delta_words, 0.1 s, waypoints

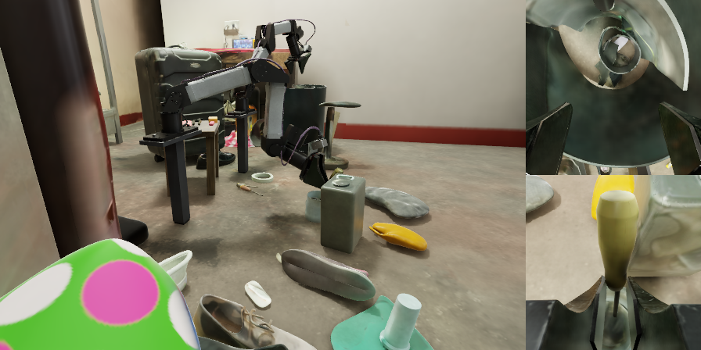R 217 357 890, 78 30 -56, -57 -4 -82, 20. L 203 -11 1807, 38 88 29, 63 -1 -78, 86. Camera 490, 0 34 94, 100 0 0

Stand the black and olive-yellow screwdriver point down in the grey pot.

R left 10 down 24 away 6 tipright 1 close 20 L up 1 tipleft 1 open 1
